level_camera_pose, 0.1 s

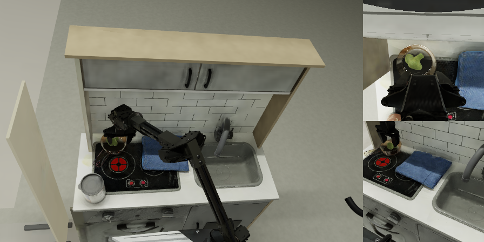R -78 826 584, -6 99 11, 99 5 16, 48. Camera 887, 12 76 63, 99 -15 0
R481706396494599511599505516048

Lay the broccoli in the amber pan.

R486705396493599511599506513050
